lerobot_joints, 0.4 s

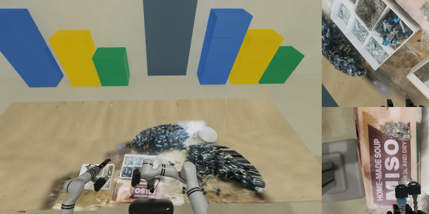R joints 89 108 -121 -73 -106 -105 178, 259 3 87, -4 -6 -100, 99 -10 -4, 13. L joints -4 -85 73 111 118 73 -51, 423 324 145, 69 -23 -69, -40 67 -62, 26. Camera -42 -28 1208, 68 -3 -73, -3 -100 1
{"right_j1.pos": 89.1, "right_j2.pos": 107.9, "right_j3.pos": -121.3, "right_j4.pos": -73.2, "right_j5.pos": -106.1, "right_j6.pos": -104.8, "right_j7.pos": 178.4, "right_grip.pos": 21, "left_j1.pos": -4.0, "left_j2.pos": -84.5, "left_j3.pos": 73.3, "left_j4.pos": 110.8, "left_j5.pos": 118.1, "left_j6.pos": 72.9, "left_j7.pos": -51.4, "left_grip.pos": 42}

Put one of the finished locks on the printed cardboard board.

{"right_j1.pos": 96.8, "right_j2.pos": 114.4, "right_j3.pos": -121.9, "right_j4.pos": -65.5, "right_j5.pos": -106.8, "right_j6.pos": -102.2, "right_j7.pos": 174.4, "right_grip.pos": 0, "left_j1.pos": -6.3, "left_j2.pos": -75.7, "left_j3.pos": 75.9, "left_j4.pos": 113.0, "left_j5.pos": 113.9, "left_j6.pos": 80.0, "left_j7.pos": -43.7, "left_grip.pos": 40}
